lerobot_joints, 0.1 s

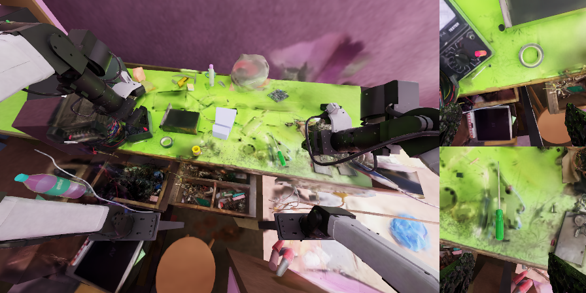R joints -5 58 54 -61 -5 -9, 233 -315 174, 43 5 -90, 9 -100 -1, 68. L joints -3 88 82 -72 3 18, 311 290 190, 21 -7 -98, -36 -93 -1, 94. Camera 6 7 544, 50 -2 -86, 0 -100 3
{"right_j1.pos": -5.2, "right_j2.pos": 57.8, "right_j3.pos": 53.8, "right_j4.pos": -60.5, "right_j5.pos": -5.0, "right_j6.pos": -9.5, "right_grip.pos": 73, "left_j1.pos": -2.5, "left_j2.pos": 87.8, "left_j3.pos": 82.4, "left_j4.pos": -72.0, "left_j5.pos": 3.2, "left_j6.pos": 17.9, "left_grip.pos": 100}

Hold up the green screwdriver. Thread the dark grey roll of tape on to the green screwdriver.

{"right_j1.pos": -1.8, "right_j2.pos": 53.2, "right_j3.pos": 43.3, "right_j4.pos": -50.9, "right_j5.pos": -3.8, "right_j6.pos": -6.8, "right_grip.pos": 65, "left_j1.pos": -6.6, "left_j2.pos": 94.5, "left_j3.pos": 81.1, "left_j4.pos": -68.9, "left_j5.pos": 1.2, "left_j6.pos": 22.2, "left_grip.pos": 100}
